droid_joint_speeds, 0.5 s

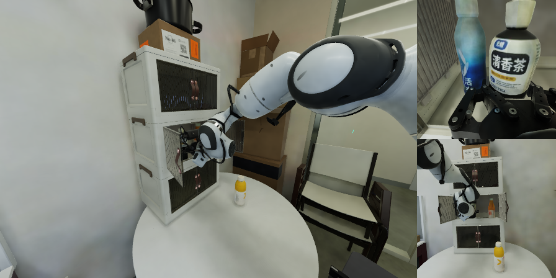R joints -6 40 13 -86 146 156 21, 868 94 364, 92 33 -20, 33 -94 -1, 66. Camera 164 339 612, 82 -51 -25, -53 -85 -1

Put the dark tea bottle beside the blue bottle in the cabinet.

[0.03, 0.00, -0.04, 0.00, 0.01, -0.01, 0.02, 0.71]
